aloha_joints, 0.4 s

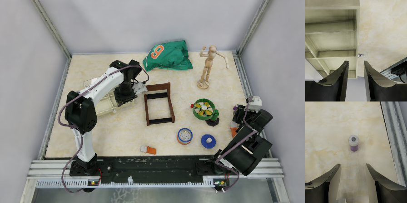R joints -46 73 17 26 -34 -18, 273 -458 56, 89 -11 -44, -13 -99 -2, 39. L joints -31 112 99 -80 -5 36, 305 170 125, -1 11 -99, -92 -38 -3, 24. Camera -165 -23 952, 50 2 -87, 0 -100 -3
[-0.533, 1.955, 1.735, -1.402, -0.093, 0.637, 0.28, -0.796, 1.279, 0.292, 0.445, -0.602, -0.306, 0.46]

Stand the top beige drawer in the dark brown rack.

[-0.531, 1.947, 1.726, -1.398, -0.094, 0.631, 0.29, -0.796, 1.279, 0.292, 0.445, -0.602, -0.306, 0.47]
